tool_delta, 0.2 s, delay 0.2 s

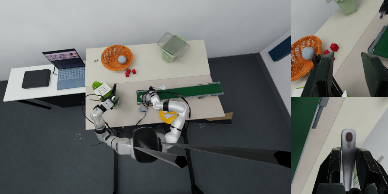R 33 852 341, -8 63 77, -48 -70 53, 16. L -204 737 239, 58 27 76, 63 45 -64, 33. Camera 987, -1 95 30, 100 1 0

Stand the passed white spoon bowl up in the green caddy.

R532520490489500461484 L521504513488498504501
